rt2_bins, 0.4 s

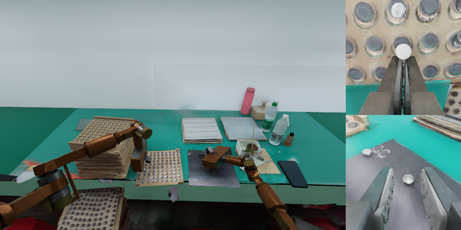R 857 -168 28, 64 64 -42, 71 -71 1, 17. L 741 166 33, -1 0 -100, -100 4 1, 0. Base. Camera 158 0 742, 84 0 -54, 1 -100 0

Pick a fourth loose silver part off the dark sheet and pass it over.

0 132 131 126 128 128 128 216 129 128 126 128 128 128 255 128 128 128
